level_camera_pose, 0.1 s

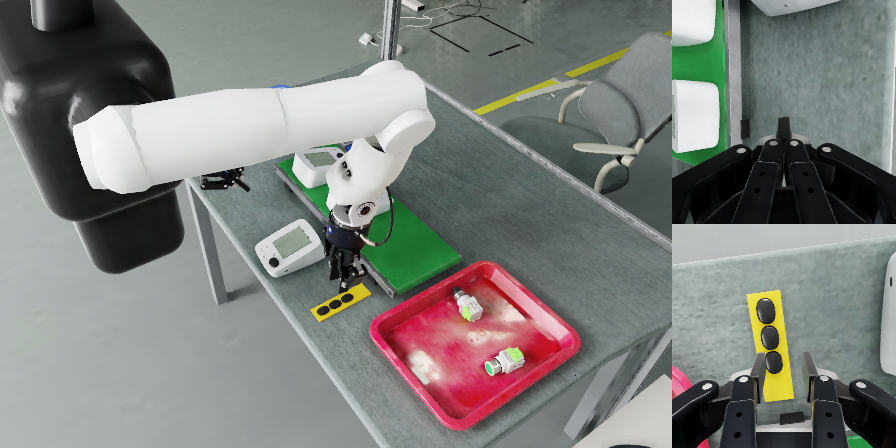R 2 818 700, -12 99 -5, -44 -1 90, 34. L -207 795 957, 64 77 0, -69 57 -45, 0. Camera 870, 0 69 72, 100 0 0
R501704425488599495456499590034 L448699489564577500431557455000

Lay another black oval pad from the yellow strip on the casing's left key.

R502704425488599495452499587035
